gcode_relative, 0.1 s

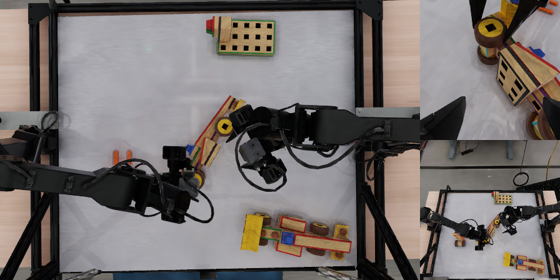R -28 -76 131, -31 60 -73, 88 48 2, 65. L -101 35 80, -2 -55 -84, 100 -3 0, 51. Camera 0 -11 858, 0 0 -100, -1 -100 0

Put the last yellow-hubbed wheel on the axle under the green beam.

T1 G91 G1 X0.0 Y0.0 Z0.0 A0.0 B0.0 C0.0 S65.4
T2 G91 G1 X-0.7 Y-2.0 Z3.4 A0.0 B0.0 C0.0 S10.3
